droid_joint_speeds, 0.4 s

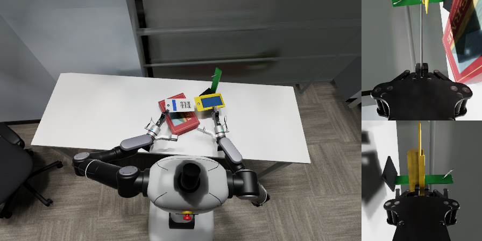R joints -2 28 -28 -100 -63 19 -8, 525 -178 128, 98 17 0, 0 -2 100, 9. L joints -42 62 86 -118 33 36 16, 472 114 170, 90 -43 -9, -3 13 -99, 3. Camera -146 41 1258, 46 -1 -89, 3 -100 2

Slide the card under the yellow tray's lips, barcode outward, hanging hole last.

[-0.01, -0.03, -0.02, -0.02, -0.03, 0.07, 0.04, 1.00, 0.02, -0.17, 0.01, -0.03, 0.06, 0.37, -0.11, 1.00]
